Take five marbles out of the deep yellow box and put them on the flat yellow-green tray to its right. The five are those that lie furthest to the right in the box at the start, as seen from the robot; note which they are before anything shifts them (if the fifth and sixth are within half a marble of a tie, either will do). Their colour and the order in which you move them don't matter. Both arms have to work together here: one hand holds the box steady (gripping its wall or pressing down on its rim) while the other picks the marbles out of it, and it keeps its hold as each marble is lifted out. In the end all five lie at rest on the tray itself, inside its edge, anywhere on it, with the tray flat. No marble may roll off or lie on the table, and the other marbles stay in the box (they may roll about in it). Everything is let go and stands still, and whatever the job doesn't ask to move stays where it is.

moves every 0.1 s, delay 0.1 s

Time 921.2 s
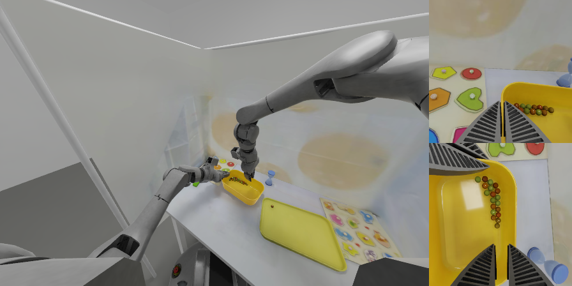C528 R553631382525594523564467569019e581506322 L524638403565548558572484433004e430598280 E500527

R495506505
R496506504
R497508504
R497509504501500501500
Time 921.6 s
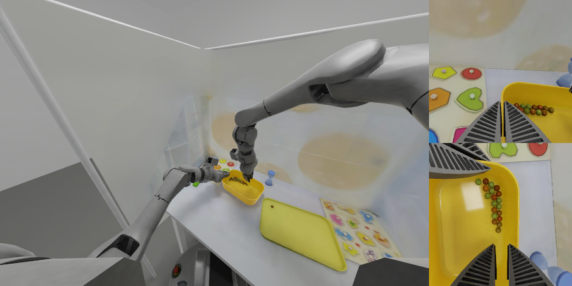C528 R552633383525594523564467570019e580508323 L524638403565548558572484433004e430598280 E500527

R498508504
R499507504501500500500
R499507504
R500506504
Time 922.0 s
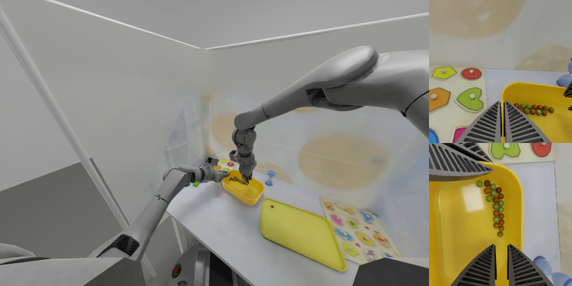C528 R551636384524594523564467570019e579510324 L524638403565548558572484433004e430598280 E500527

R500506503501500500500
R500505503
R500505503
R500506503
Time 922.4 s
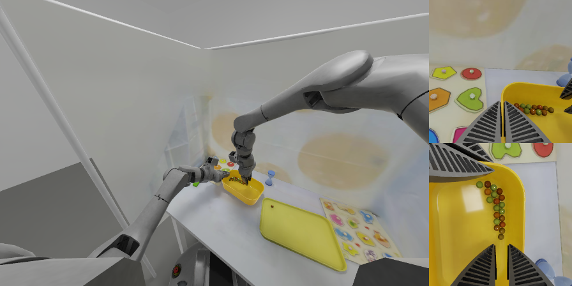C528 R551638385524594524563466570019e579512324 L524638403565548558572484433004e430598280 E500527

R500506503501500500500
R500506503
R500505503
R501505503
